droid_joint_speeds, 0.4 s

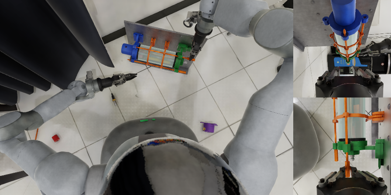R joints 57 73 -133 72 79 -24 -64, 473 -218 378, -31 10 -94, 90 -28 -33, 12. L joints 19 -36 60 -76 -121 29 50, 418 65 319, 22 -97 -8, 1 -8 100, 31. Camera 123 19 1268, 18 -1 -98, -6 -100 0

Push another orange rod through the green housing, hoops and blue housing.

[-0.02, 0.05, 0.03, -0.03, 0.03, -0.03, 0.00, 1.00, 0.00, 0.00, 0.00, 0.00, 0.00, 0.00, 0.00, 0.69]
